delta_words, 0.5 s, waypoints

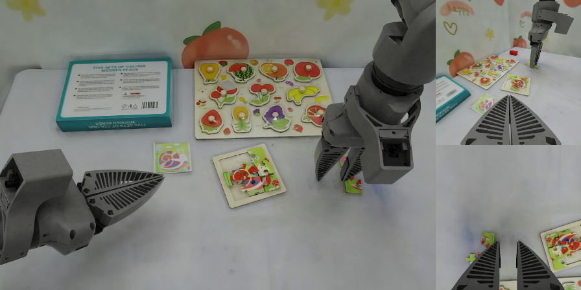R 212 545 295, 0 100 2, -100 0 0, 34. L -81 485 244, 72 48 51, 58 0 -82, 0. Camera 584, 2 84 54, 100 -3 0

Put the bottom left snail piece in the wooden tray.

R right 48 down 11 near 5 tipnear 1 cw 6 close 1 L right 0 tipaway 0
